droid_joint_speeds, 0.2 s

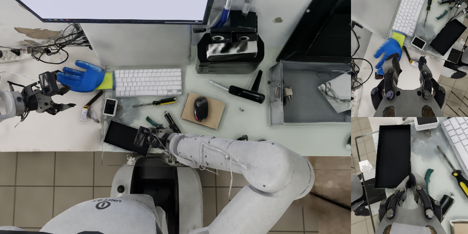R joints -147 58 110 -123 -3 8 -16, 317 -46 22, 24 73 -64, 95 -31 0, 2. L joints 142 22 -136 -104 7 -36 -23, 438 218 154, 25 -62 -74, -93 -37 0, 47. Camera 296 -201 926, 10 5 -99, 1 -100 -5

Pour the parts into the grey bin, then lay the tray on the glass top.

[0.00, 0.00, 0.00, -0.01, -0.01, 0.01, 0.00, 0.88, 0.00, 0.00, 0.00, 0.00, 0.00, 0.00, 0.00, 0.60]
